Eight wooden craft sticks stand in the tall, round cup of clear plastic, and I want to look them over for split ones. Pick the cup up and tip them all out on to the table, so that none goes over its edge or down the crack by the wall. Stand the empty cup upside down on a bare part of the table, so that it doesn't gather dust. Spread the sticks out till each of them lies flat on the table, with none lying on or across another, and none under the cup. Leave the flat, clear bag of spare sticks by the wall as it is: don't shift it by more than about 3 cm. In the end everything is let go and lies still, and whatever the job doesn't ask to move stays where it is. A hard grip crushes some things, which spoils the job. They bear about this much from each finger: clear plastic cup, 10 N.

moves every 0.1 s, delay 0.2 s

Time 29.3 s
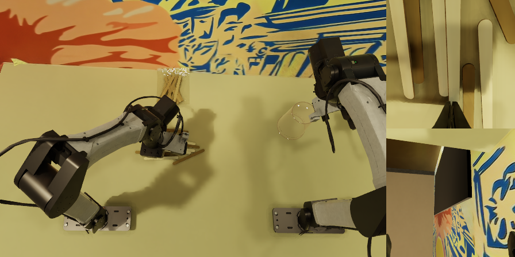C572 R604659321578562512484501599097 L464717305499600499488499401002

hold
hold
hold
hold
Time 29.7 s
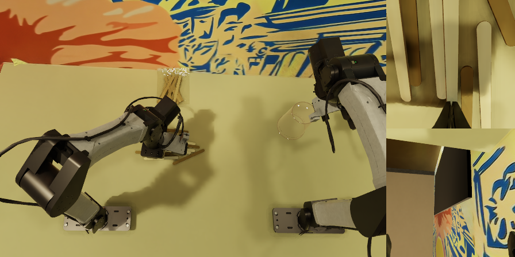C572 R604659321578562512484501599097 L464717305499600499489499401002

hold
L501503501
L501507501
L496506501
L491505501
L480505501
L470504502
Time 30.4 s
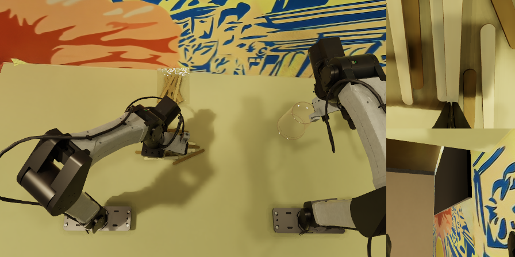C572 R604659321578562512484501599097 L465718305499600499489499401002

L456504504
L448504505500501503500
L445503506500502503500
L444503505501503504500
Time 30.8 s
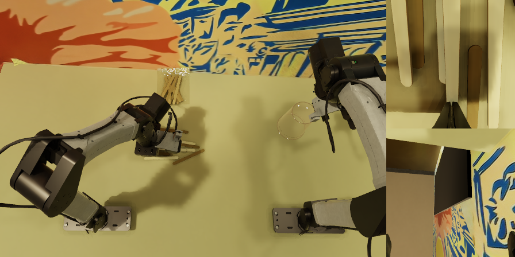C572 R604659321578562512484501599097 L459718307503600498491498400002

L448503504501504504500
L452503503501505504500
L462503501500505504500
L469503499500505504500
